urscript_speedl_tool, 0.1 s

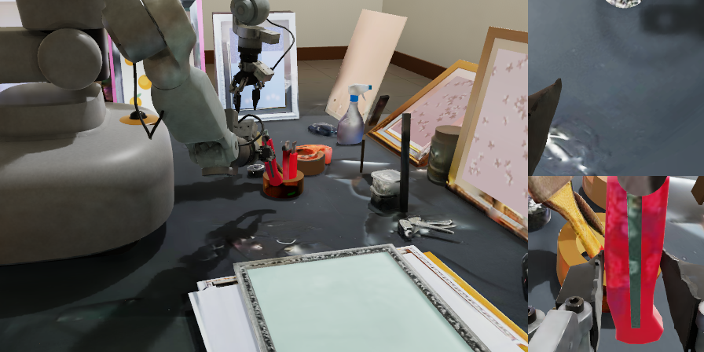R 11 458 1253, 39 37 84, 92 -22 -33, 29. L -54 398 1496, -8 100 3, -62 -2 -79, 80. Camera 600, 0 38 93, 100 0 0

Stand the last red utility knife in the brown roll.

speedl(in_tool([0.050, -0.031, 0.068, -0.27, 0.19, 0.58]), a=5) # right
rq_move(255) # right
speedl(in_tool([0.000, 0.000, 0.000, 0.00, 0.00, 0.00]), a=5) # left
rq_move(33) # left
